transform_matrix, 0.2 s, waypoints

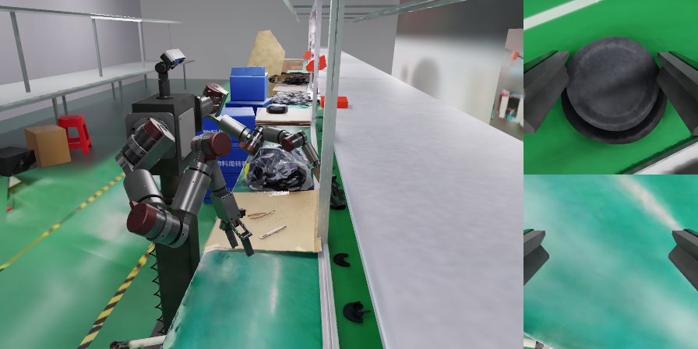R 323 -473 126, 32 0 -95, 61 -76 21, 82. L 671 168 21, 53 -25 -81, -42 -91 1, 61. Camera 489 -1495 754, -10 93 -34, 99 11 0
right matrix: 0.725 0.611 0.318 0.323 0.645 -0.765 -0.003 -0.473 0.241 0.207 -0.948 0.126; gripper: 0.082
left matrix: 0.735 -0.416 0.535 0.671 -0.331 -0.909 -0.252 0.168 0.591 0.008 -0.806 0.021; gripper: 0.061

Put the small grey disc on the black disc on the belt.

right matrix: 0.726 0.611 0.317 0.323 0.644 -0.765 -0.002 -0.473 0.241 0.206 -0.948 0.126
left matrix: 0.735 -0.417 0.534 0.671 -0.333 -0.909 -0.252 0.169 0.591 0.007 -0.807 0.020; gripper: 0.083
